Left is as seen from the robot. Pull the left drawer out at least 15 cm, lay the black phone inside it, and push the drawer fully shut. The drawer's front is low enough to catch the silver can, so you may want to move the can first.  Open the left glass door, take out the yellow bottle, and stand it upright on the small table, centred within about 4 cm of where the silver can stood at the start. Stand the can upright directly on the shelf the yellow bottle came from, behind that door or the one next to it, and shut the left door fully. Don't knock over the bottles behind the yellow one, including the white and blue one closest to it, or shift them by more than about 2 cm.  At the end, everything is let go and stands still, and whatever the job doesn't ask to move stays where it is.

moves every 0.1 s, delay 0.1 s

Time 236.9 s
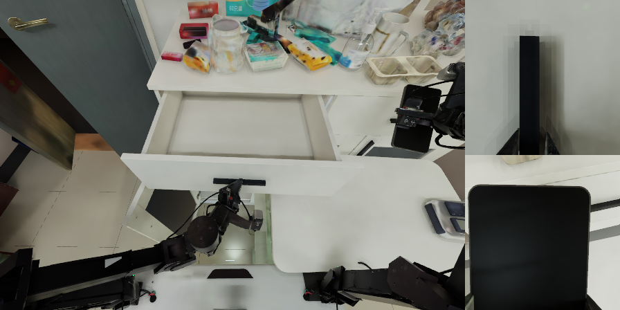C556 R605581328522564574596500471074 L504623305545510588494599491024

R464493510501491499490 L501496500
R466493509501492500490 L501495500
R466495509501492500490 L501495500
R466497509501492500490 L501495500
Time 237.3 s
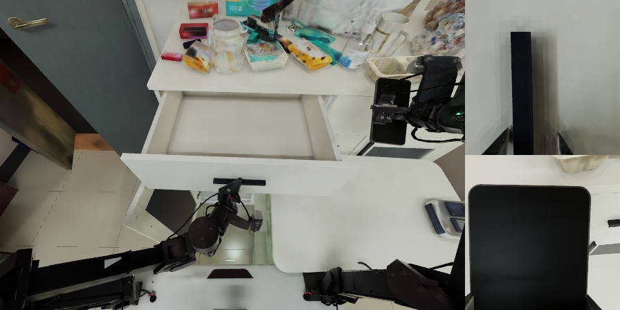C556 R591579332512563577599500485074 L504623305545511589493599491033

R466496510501492500490 L502495500
R466494510501492500490 L502496500
R465495510501492500490 L502496500
R466496510501492500490 L502496500
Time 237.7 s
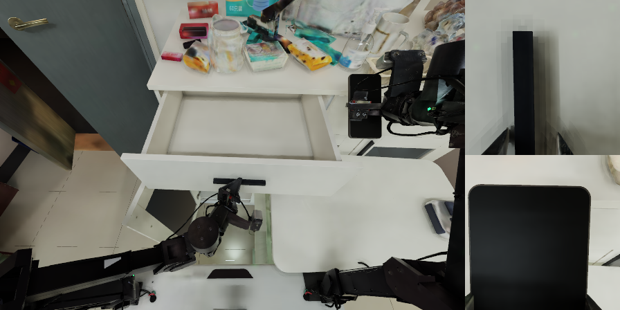C556 R578578335503563578600500496074 L504623305545511589493599491033

R466498510500492500490 L502497500
R466499510499492500490 L502497500
R466501509499492500490 L502497500
R468508508498494499490 L502497500
